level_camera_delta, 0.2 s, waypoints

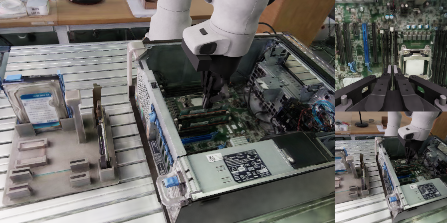R 145 391 434, 0 100 0, -29 0 96, 2. Camera 485, 8 71 70, 99 -12 0

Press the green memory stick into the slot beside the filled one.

R498506499500500500498
